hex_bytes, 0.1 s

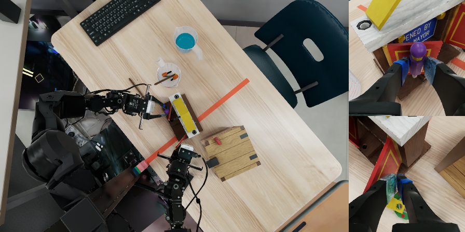R 35 990 -44, 19 69 69, 94 6 -32, 0. L -32 983 81, 91 37 -17, -20 4 -98, 19. Camera 1074, 0 100 6, 100 0 0

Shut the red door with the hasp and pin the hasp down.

86878C8687BC858815FFF7FB80984082583A7D2FFF
